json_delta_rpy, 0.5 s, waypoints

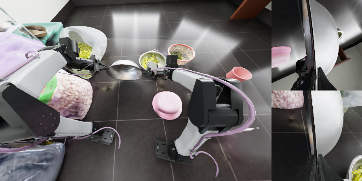R 435 11 157, 12 94 -33, 96 -2 28, 3. L 373 247 229, 51 -58 -64, 86 31 40, 3. Camera 68 -12 604, 43 11 -89, 20 -98 -3

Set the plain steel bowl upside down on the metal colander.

{"right": {"position": {"x": 1.7, "y": 0.5, "z": 0.5}, "rotation": {"roll": -0.1, "pitch": -0.2, "yaw": 0.1}, "grip": 0.00}, "left": {"position": {"x": 0.2, "y": 0.2, "z": 0.0}, "rotation": {"roll": -0.2, "pitch": 0.3, "yaw": 0.4}, "grip": 0.00}}
